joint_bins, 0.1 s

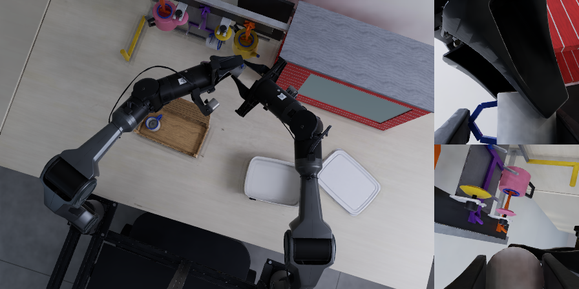R joints 19 115 -104 60 45 91, 477 9 296, 43 79 -43, -90 34 -27, 40. L joints -18 105 -79 71 -31 33, 482 32 311, 68 -72 -15, -2 19 -98, 60. Camera 180 -35 1232, 12 4 -99, 34 -94 0

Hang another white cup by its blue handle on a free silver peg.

128 128 128 128 128 128 80 128 128 128 128 128 128 131
